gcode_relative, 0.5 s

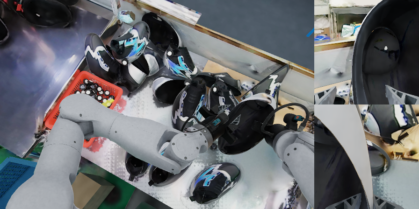R 467 -211 285, 47 13 -87, 5 -99 -12, 7. L 468 -101 287, 86 -39 -34, -40 -92 4, 41. Camera 152 15 992, 31 16 -94, 45 -89 0

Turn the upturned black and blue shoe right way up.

T1 G91 G1 X0.0 Y0.0 Z0.0 A0.0 B0.0 C0.0 S0.6
T2 G91 G1 X8.5 Y-4.5 Z-3.0 A0.0 B0.0 C0.0 S35.2
